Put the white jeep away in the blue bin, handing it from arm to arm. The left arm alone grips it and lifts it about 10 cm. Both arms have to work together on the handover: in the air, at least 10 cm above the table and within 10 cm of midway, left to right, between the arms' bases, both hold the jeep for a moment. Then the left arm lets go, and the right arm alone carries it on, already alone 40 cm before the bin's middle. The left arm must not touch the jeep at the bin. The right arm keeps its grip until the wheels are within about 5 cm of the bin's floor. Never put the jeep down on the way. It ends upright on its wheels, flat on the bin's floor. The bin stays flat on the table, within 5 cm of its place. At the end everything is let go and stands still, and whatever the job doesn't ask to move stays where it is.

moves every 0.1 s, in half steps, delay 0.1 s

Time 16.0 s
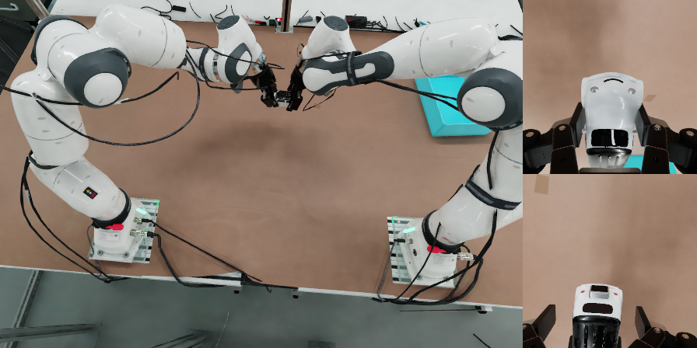C566 R518734429474597502492500400088e612617352 L509732431542591497507500600051e405616363

hold
hold
hold
R502500498500500498460
R502500498500500498460
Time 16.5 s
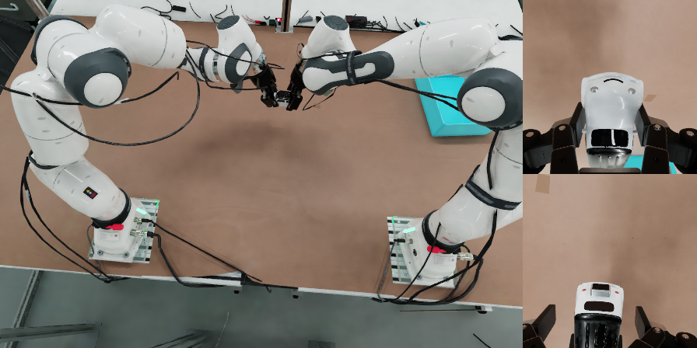C566 R518734429474597502492500400087e612617352 L509732431542591497507500600051e405616363

R502500498500500498460
R502500498498500500460
R502500500498500500460
R502500500500500500460
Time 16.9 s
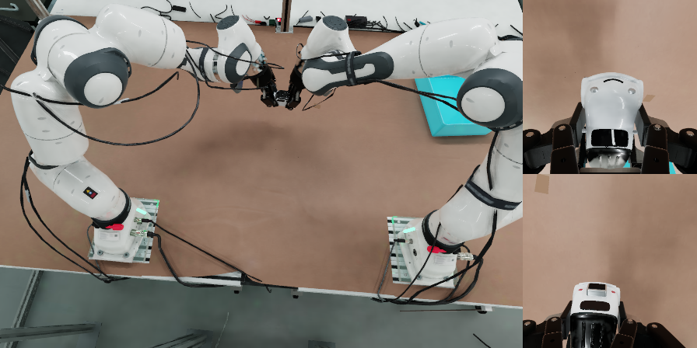C566 R518734429475597502493500400050e612617352 L509733431542591497507500600051e405616363

R502500500500500500460
R502500500500500500460
hold
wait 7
L502500498498500500538
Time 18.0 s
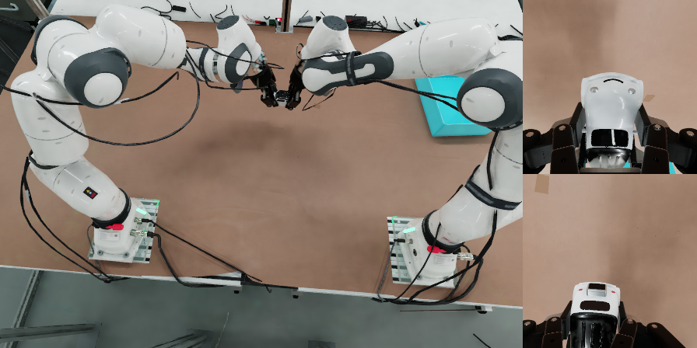C566 R518734429475597502493500400050e612617352 L509733431542591497507500600051e405616363

L502498498498500500538
L502498498498500500538
L502498500498500500531
R498498498 L480476505500500500518
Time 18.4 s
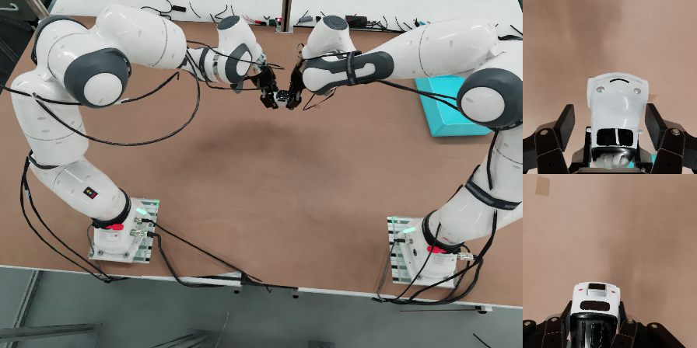C566 R519734430475597502492500400050e612617352 L509732430542591497508500600077e405616363

R494498496 L460452510
R522494495 L436422509
R548492492 L416400508
R600488493 L410400502
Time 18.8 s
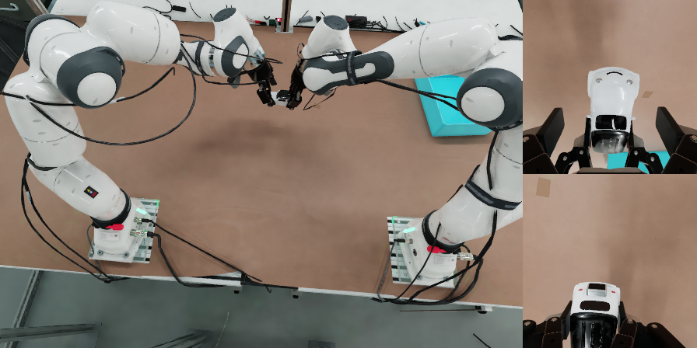C566 R520734430475597502492500400050e612616352 L506726432542591496507501600088e402613361

R644482491 L412408498
R674476495 L426430494
R686472497 L440450493
R686472499 L456470494
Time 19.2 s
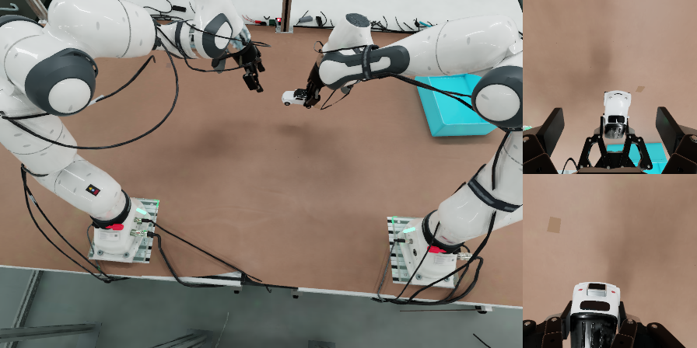C566 R539734432476597501492499400050e618613348 L495711433542591497507501600088e394607352

R682476499 L468484498
R676478501 L478496499
R672480503 L486502501
R668480506 L488504501
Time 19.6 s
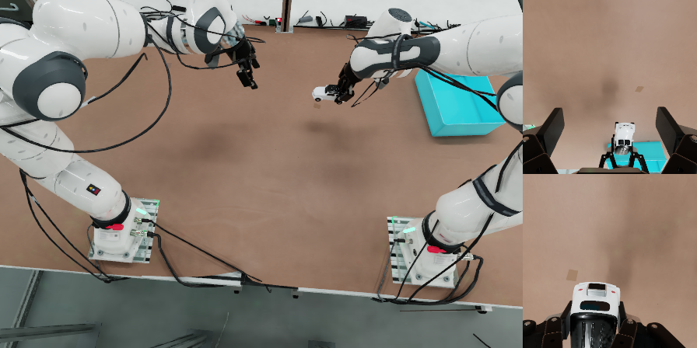C566 R567733436476597502492500400050e626608341 L491707432541591497507500600088e392606349

R667480508 L490504500
R665480510 L490502500
R663480510 L490502502
R661480512 L492502502
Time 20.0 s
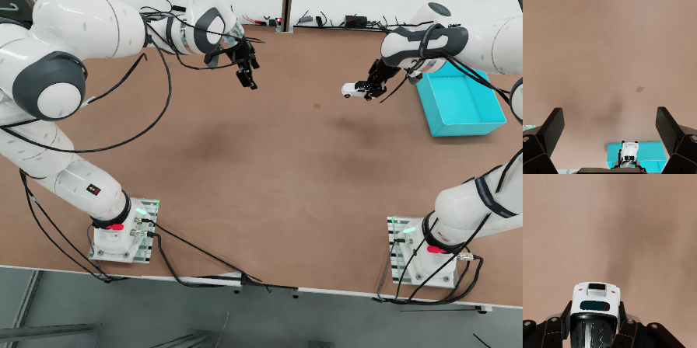C566 R594731439477597501492500400050e632606338 L491707432541591497507500600088e392606349

R659482512500500506490 L494500500
R655480514502498506490
R653478520502498506490
R654476526502498506490 L504498498
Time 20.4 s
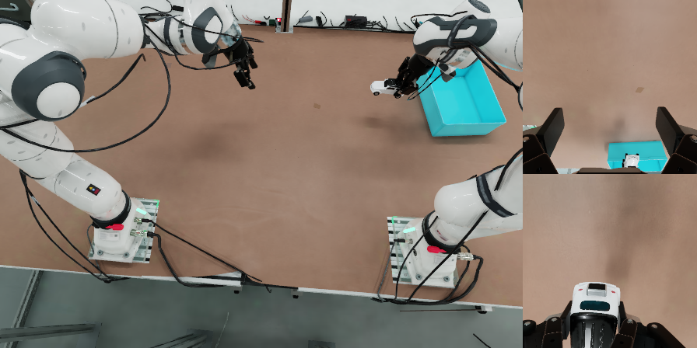C566 R621731442477597501492499400050e637606337 L489707433542591497508500600088e391606348

R654478530502498506490 L504500500
R658484536 L504502500
R660492540
R662498544 L502502504
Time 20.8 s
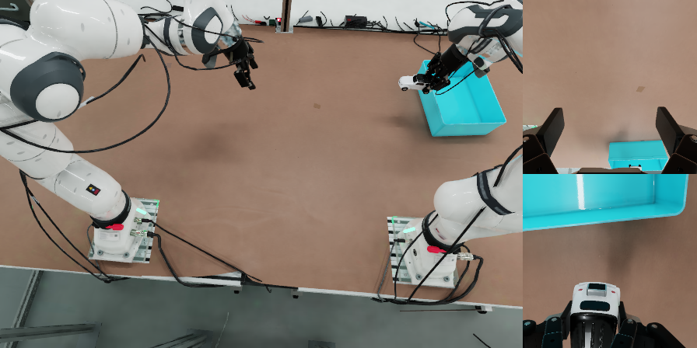C566 R646727444475597502491500400050e642606339 L490707432542591496508500600088e391605348

R664500544 L502502504
R666500546 L502502504
R668500546
R662524544
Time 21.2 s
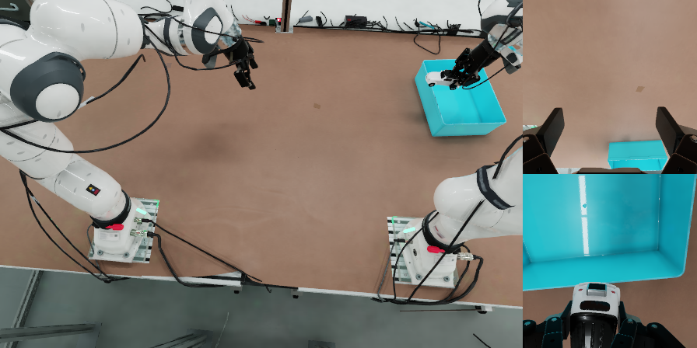C566 R672726448474597503490500400050e648610346 L490707432542591497508500600088e391605348

R658548544
R620598538
R584636532
R541650528
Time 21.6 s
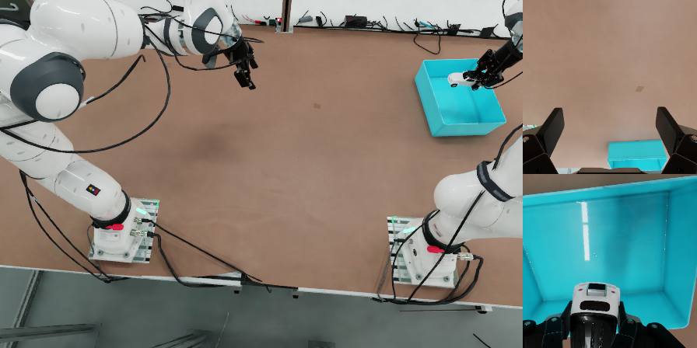C566 R695734451475597502491499400050e656618356 L490707432542591497508500600088e391605348

R515646527
R503618528
R499594526506498504490
R497564524506500504490
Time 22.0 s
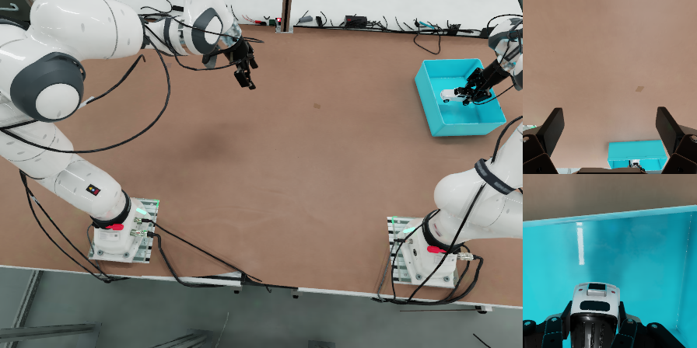C566 R698757452476597499492497400050e661627366 L490707432542591497508500600088e391605348

R499548524508500504490
R499532522508500504490
R499524520508500504490
R499516520508500504490
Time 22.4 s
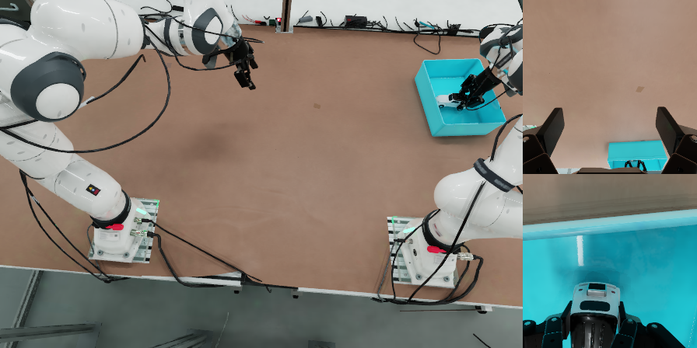C566 R698765452476597498492496400050e662632370 L490708432542591497508500600088e391606348

R499510520508500504490
R497506520508500504490
R497502518508500504490
R497502518508500504490
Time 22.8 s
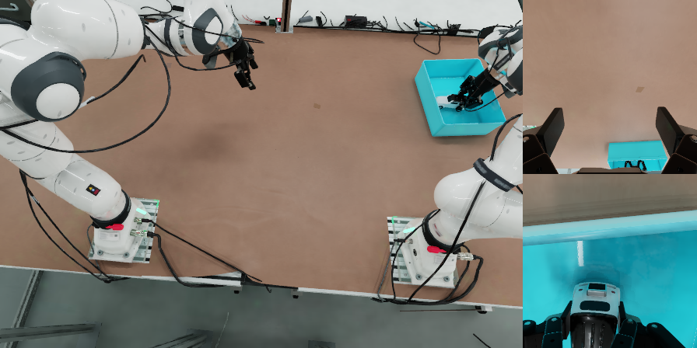C566 R698766452476597499492497400050e662633370 L490708432542591497508500600088e391606348

R499502518508500504490
R499502518506500504490
R499502514506498504490
R500502508
R500502506
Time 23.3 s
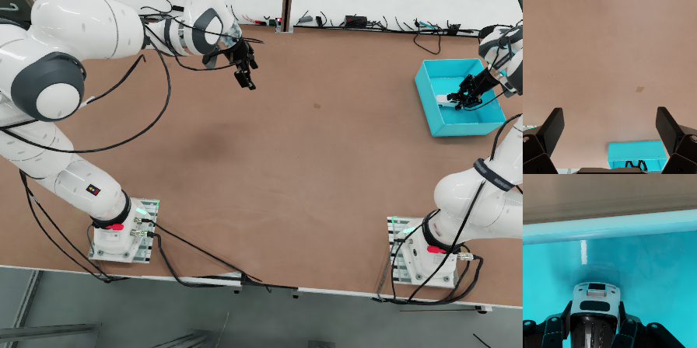C566 R698766454475597501493499400050e663633371 L490708432542591497508500600088e391606348

hold
hold
hold
hold
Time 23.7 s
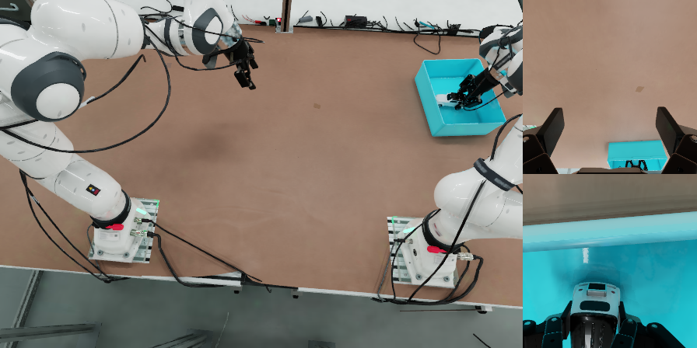C566 R698767455474597502493500400050e663633371 L490707432542591497508500600088e391606348

R500500498498500500529
R500498498498500500529
R500498498498500500529
R500498496498500500522
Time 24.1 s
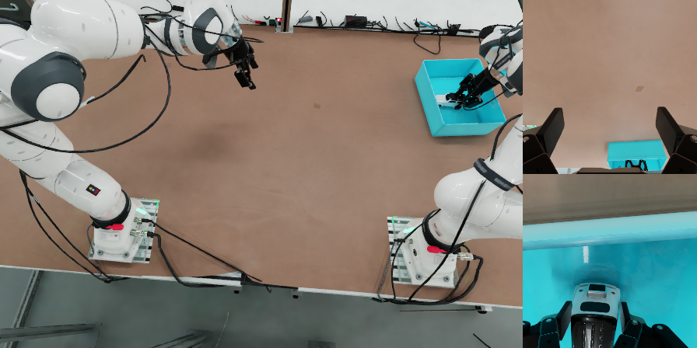C566 R698766455474597502493500400064e663633371 L490707433542591497508500600088e391606348

R500476494498500500509
R500454494
R504408494
R505366490
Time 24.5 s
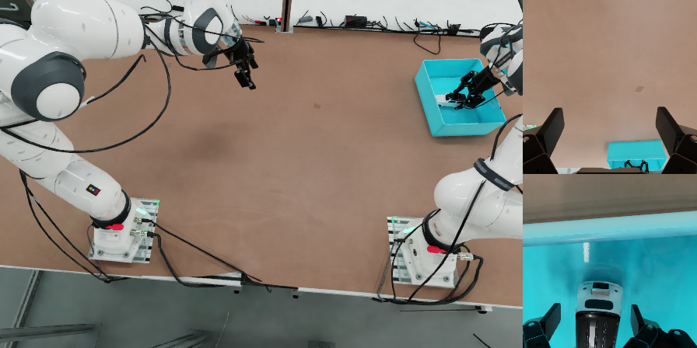C566 R698764456474596503493501400079e663632370 L490707433542591497507500600088e391606348

R509336486
R511324479496504496500
R509346476494504494500
R509374474492504492500
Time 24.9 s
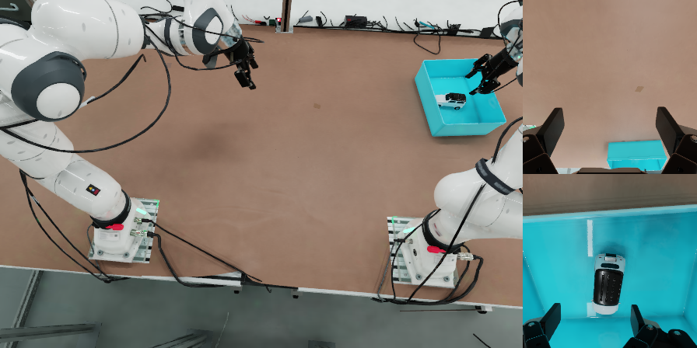C566 R699742458471596505494503400079e661625364 L490707433542591497507500600088e391606348

R507426476492502492500
R507468478492502492500
R509496480490502493500
R509508480490504493500
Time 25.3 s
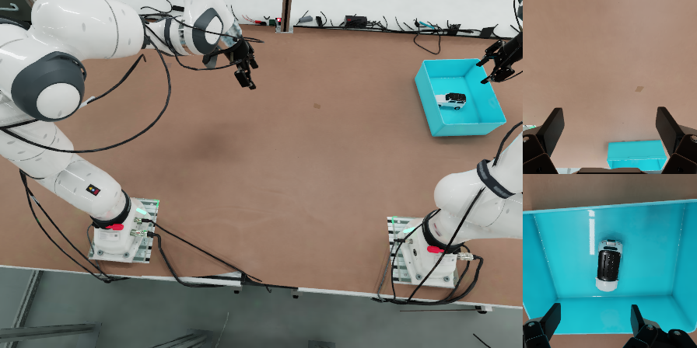C566 R698728457471596506494504400079e659620359 L490707433542591497507500600088e391606348

R509508482490504493500
R509508482492504492500
R507506486494502494500
R503504490496502496500
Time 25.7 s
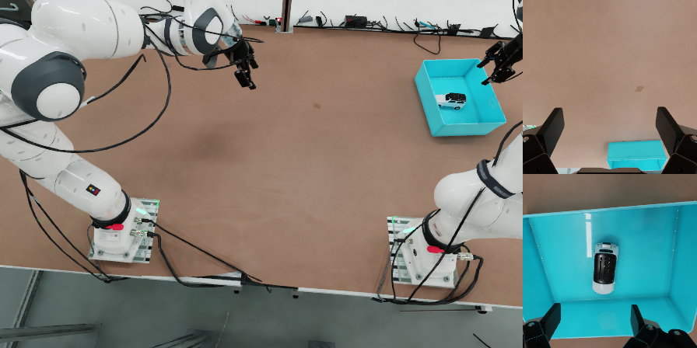C566 R699729456473596503493501400079e659620359 L490707433542591497507500600088e391606348

R502502492
R500502494
R498500496
hold
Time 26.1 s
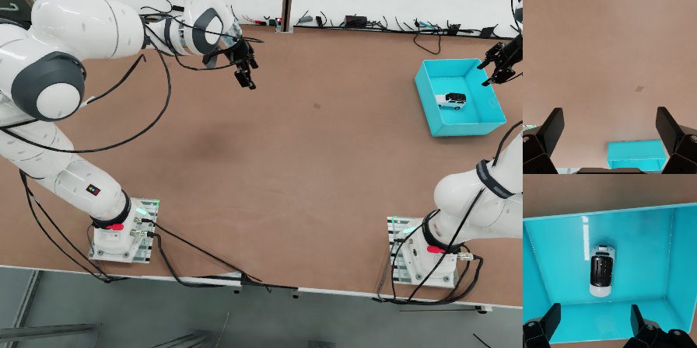C566 R700729455474597502492500400079e658620359 L490707433542591497507500600088e391606348

hold
hold
hold
hold
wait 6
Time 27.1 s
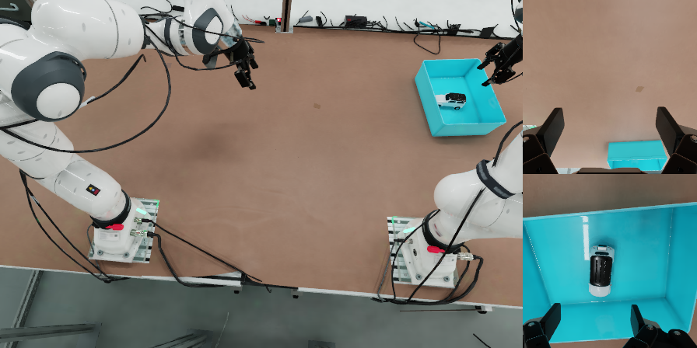C566 R700729455474597502492500400079e658620359 L490708432542591497508500600088e391606348

hold
hold
hold
hold
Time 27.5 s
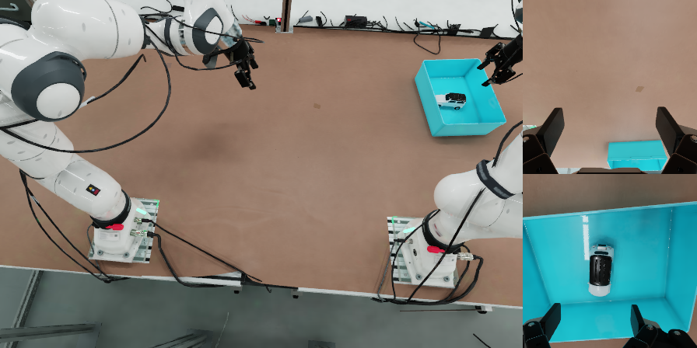C566 R700729454474597502492500400079e658620358 L490707432542591497508500600088e391606348

hold
hold
hold
hold
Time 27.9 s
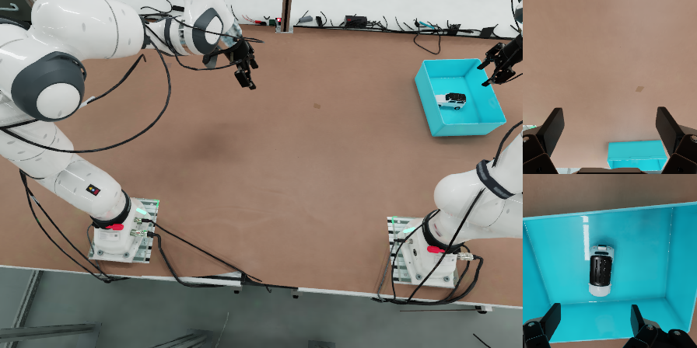C566 R700729455474597502492500400079e658620358 L490707432542591497508500600088e391606348

done
